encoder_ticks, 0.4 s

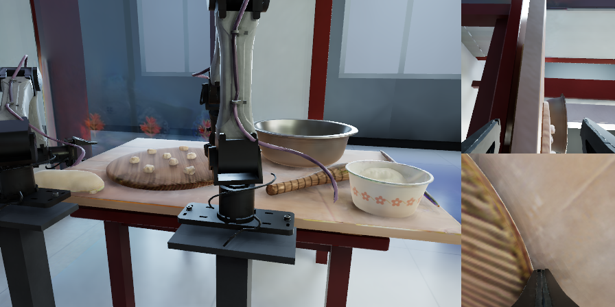R joints 20 89 34 -18 4 65, 267 -145 14, 31 3 -95, -67 -70 -24, 0. L joints 38 153 74 64 78 -76, 467 389 2, 77 -64 -6, 6 -2 100, 56. Camera -507 -332 294, 94 21 -26, 22 -98 0
2276,3063,2440,1849,2099,2789,0,2481,3793,2889,2773,2931,1187,56

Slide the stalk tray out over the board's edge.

2362,3177,2560,1865,2117,2891,0,2481,3793,2889,2773,2931,1187,56
